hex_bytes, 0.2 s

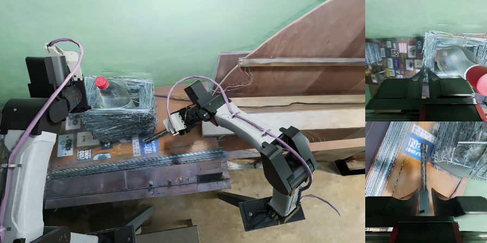R -24 758 227, -72 68 -17, -45 -27 85, 35. L -312 554 243, -22 77 60, 97 18 14, 11. Camera 814, 0 95 30, 100 0 0

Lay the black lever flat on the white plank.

7F47F58258087F37FF9AA800800800800800800E05
